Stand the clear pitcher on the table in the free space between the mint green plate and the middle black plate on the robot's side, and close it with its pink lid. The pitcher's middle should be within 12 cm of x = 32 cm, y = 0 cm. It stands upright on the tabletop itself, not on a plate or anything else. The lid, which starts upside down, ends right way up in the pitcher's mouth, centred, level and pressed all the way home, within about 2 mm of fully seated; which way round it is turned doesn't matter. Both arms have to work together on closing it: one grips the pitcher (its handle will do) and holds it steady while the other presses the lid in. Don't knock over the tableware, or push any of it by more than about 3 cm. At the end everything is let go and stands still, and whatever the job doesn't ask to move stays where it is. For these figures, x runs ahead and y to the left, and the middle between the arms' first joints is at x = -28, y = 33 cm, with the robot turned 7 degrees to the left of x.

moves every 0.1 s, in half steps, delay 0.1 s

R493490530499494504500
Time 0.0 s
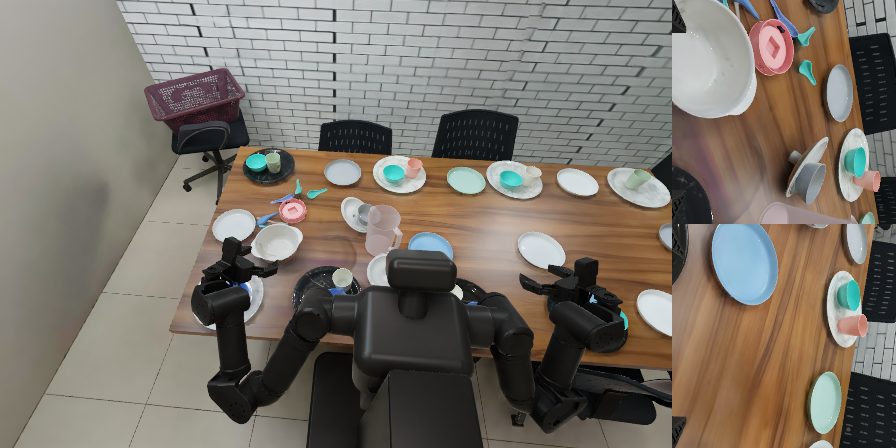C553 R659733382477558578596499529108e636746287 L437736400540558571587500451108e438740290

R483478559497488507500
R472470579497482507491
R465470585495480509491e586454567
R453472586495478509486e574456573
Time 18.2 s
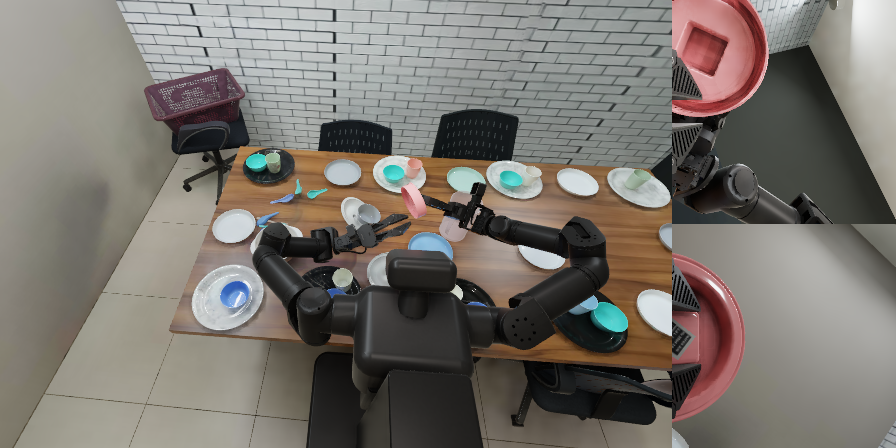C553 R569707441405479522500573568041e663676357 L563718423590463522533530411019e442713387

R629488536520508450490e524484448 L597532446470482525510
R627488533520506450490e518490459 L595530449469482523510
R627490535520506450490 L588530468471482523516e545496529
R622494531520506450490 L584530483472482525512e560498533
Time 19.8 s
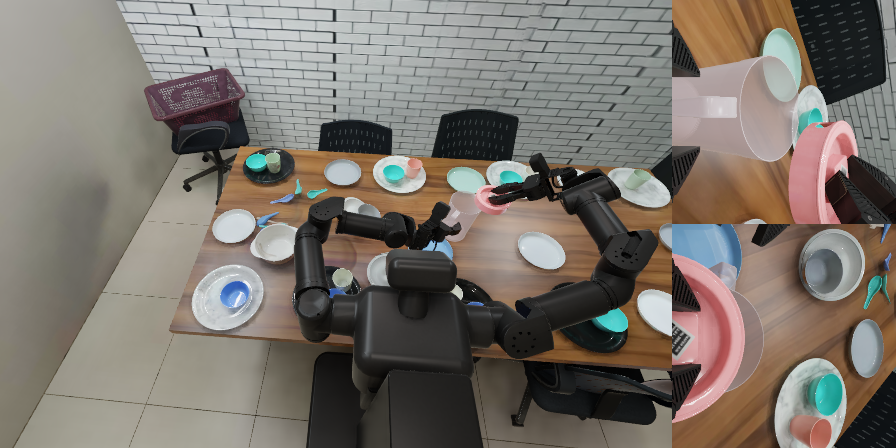C553 R646724456442572538554499584041e668669344 L610743442562547563571502430054e482700402

R504500501
hold
hold
hold
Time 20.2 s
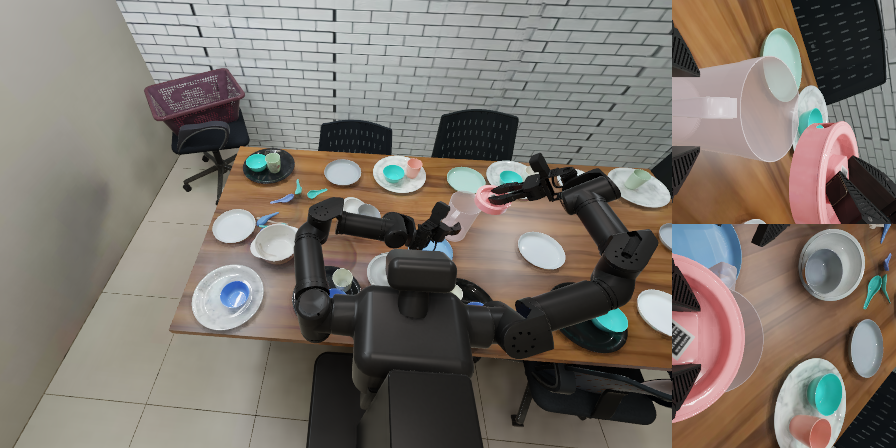C553 R646724456442572538553499584041e668669344 L610743442562547563571501430054e482700402

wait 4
R483506511 L510508515
R467510521 L519518529
R443516533 L525524532498500500496
R425518540 L525528532
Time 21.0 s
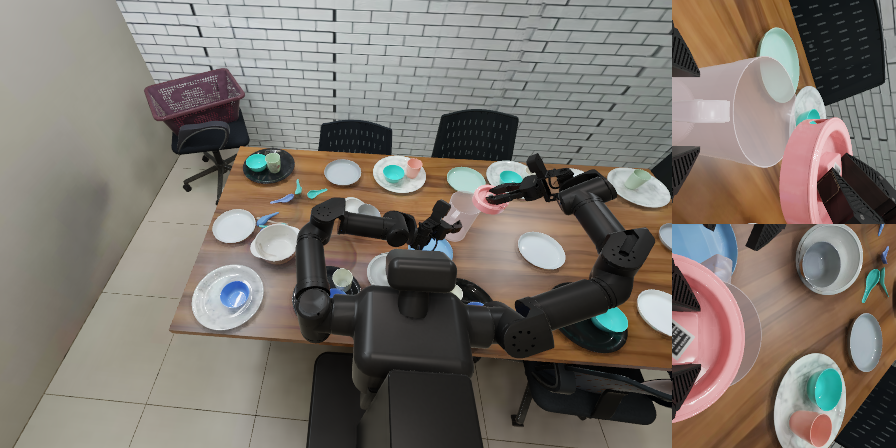C553 R643726459442571540556499583041e667669346 L613744446562546563571501430054e485701402

R431522535 L525524528500500500492
R440522530 L524524527500500500494
R455524523e488512526 L514516514500498500460
R466524517e493516521 L503506506500498500460e506516497
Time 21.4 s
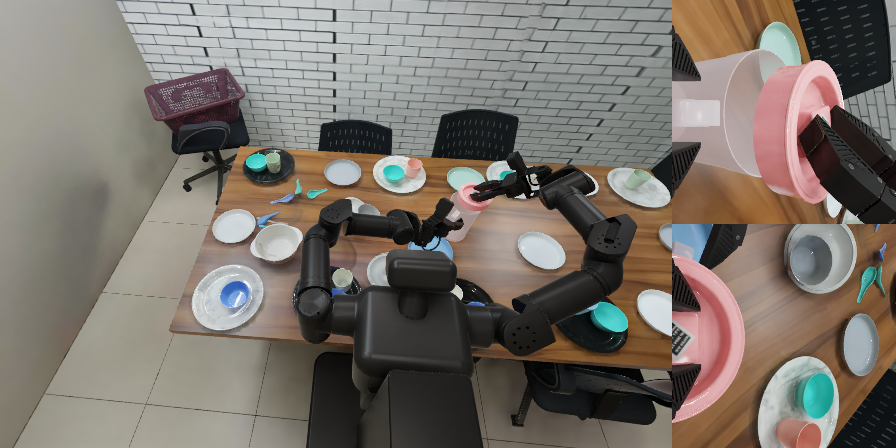C553 R632730466442572539555499584041e663668353 L617749452562547563571501430043e490703401

R479516509 L502502498500500500462e500514498
R490506504 L502500498500500500480
R490496504 L500500500500500500480
R490494502 L500500500500500500480
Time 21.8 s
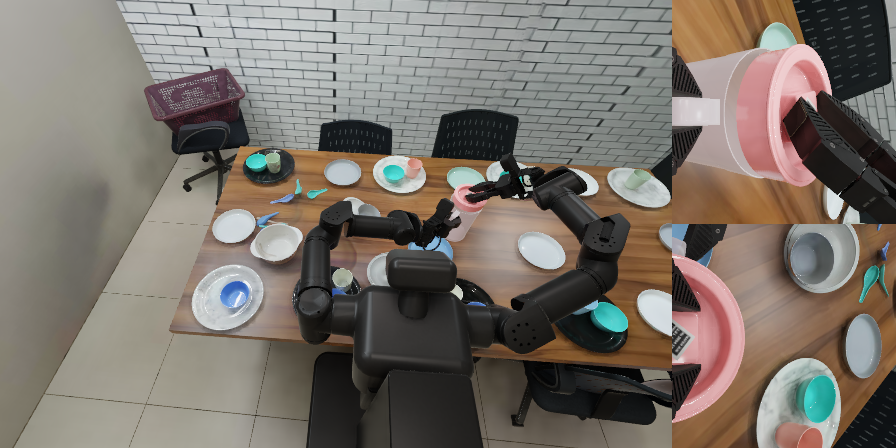C553 R630733467442572539555499584041e663670355 L618749452562547563571501430021e491705401

R490496502
R490496502
R492496501
R496498501
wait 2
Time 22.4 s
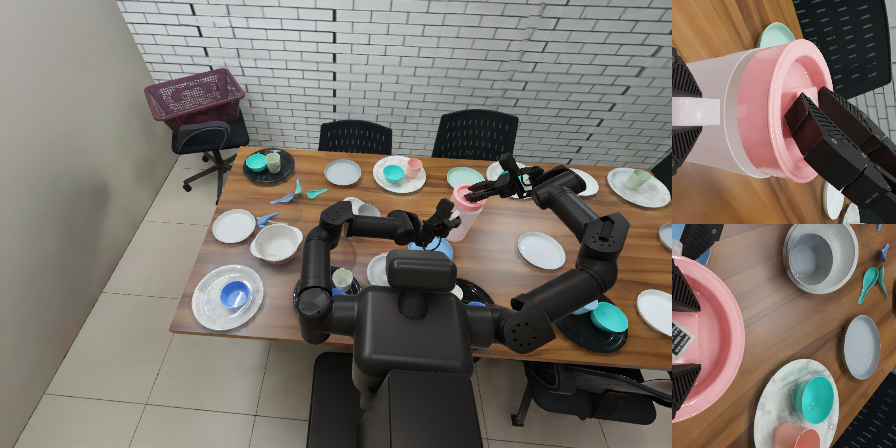C553 R629733467442572538554499584041e663670355 L618749452562547563571501430021e491705401

hold
R502508498
R504516497
R504522497
R506524499
R506524497
R508526499
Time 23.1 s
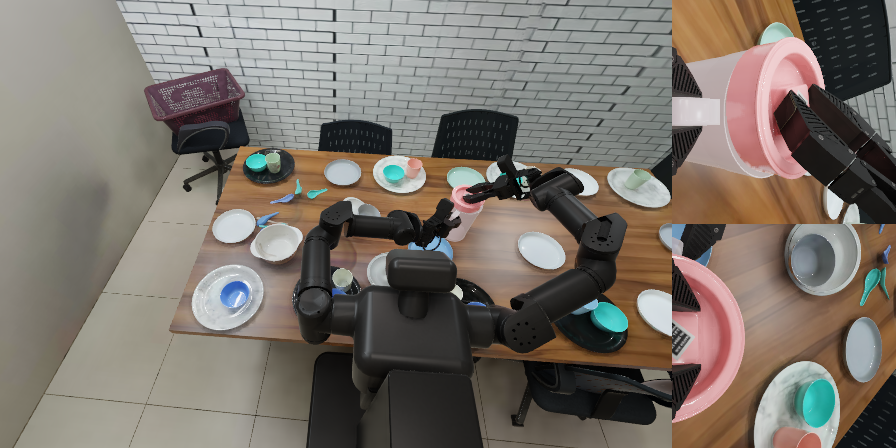C553 R628735467441571538553499585041e662671356 L618749452562547563571501430021e491705401

R508520499
R511518494
R511518494
R511518494
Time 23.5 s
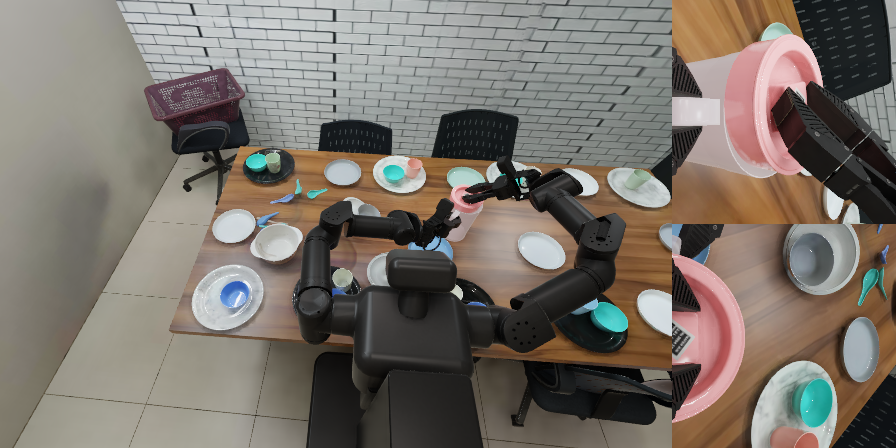C553 R627736468441571539553498585041e662671356 L618749452562547563571501430021e491705401

R511518494
R511518494
R509516494
R509516494
R509516494
R509516494
R509516494
R509516494
R509516494
R509490494
R509464494
R508468497
R502478502
R502492500
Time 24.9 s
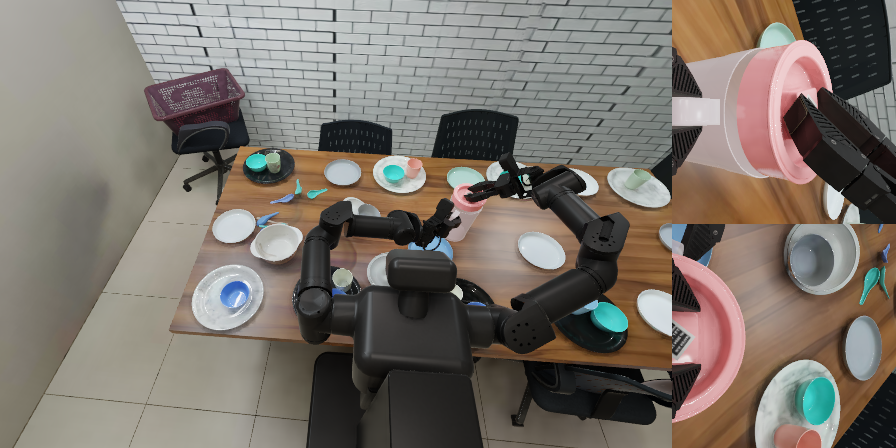C553 R629733467442572538554499584041e662670355 L618749452562547563571501430021e491705401

R500494500
R500496500
R502494500
R502496502
hold
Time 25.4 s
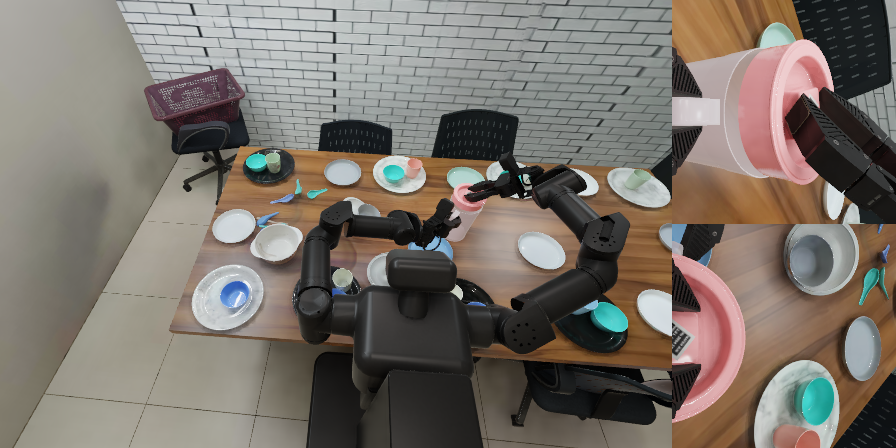C553 R629732467442572538554499584041e662670355 L618749452562547563571501430021e491705401

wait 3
R500508500
R502520500
R502526498
R504526497
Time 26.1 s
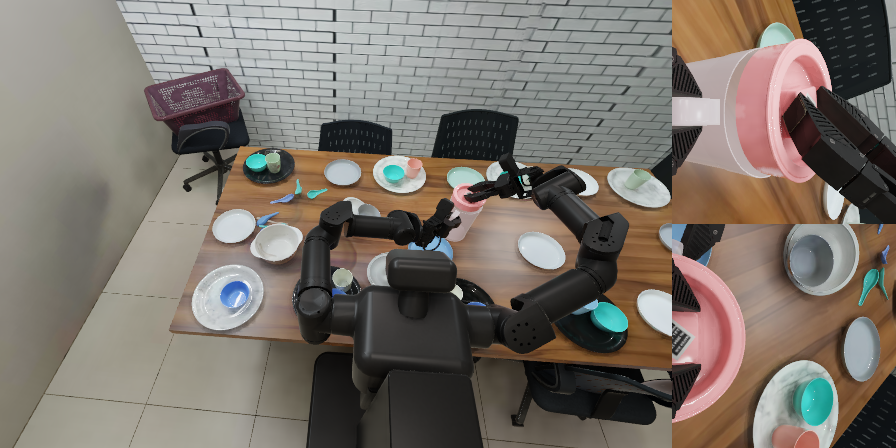C553 R629734467442572538554499584041e663670355 L618749452562547563571501430021e491705401

R502524498
R502526498
R502520498
R502512498
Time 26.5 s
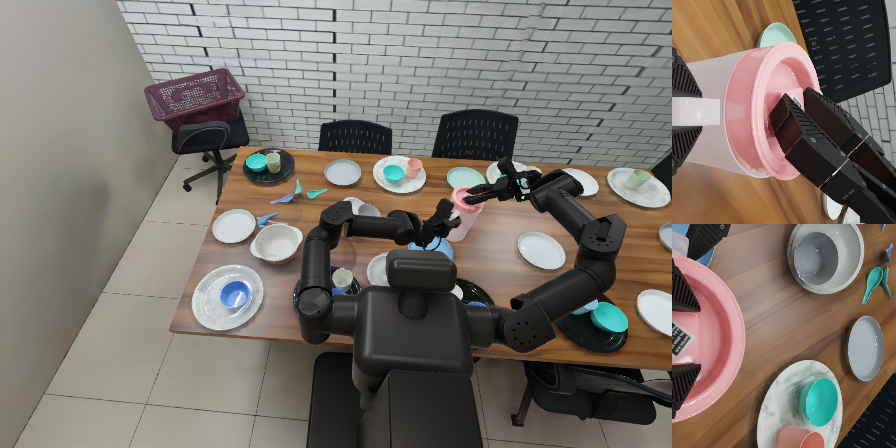C553 R629737467442572538554499584041e663672355 L618749452562547563571501430021e491705401

R502506500
R502504500
R502504500
R502504500
R502504500
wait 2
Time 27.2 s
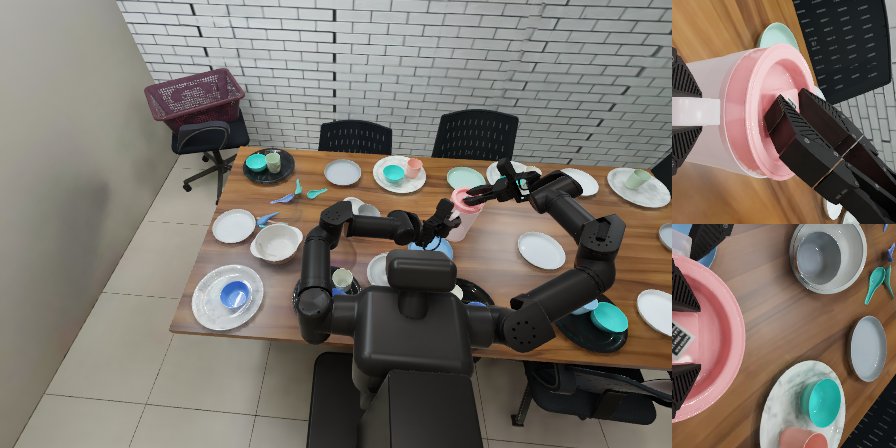C553 R629738467442572538554499584041e663672356 L618749452562547563571501430021e491705401

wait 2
R500512500
R502522500
R501524496
R503520495
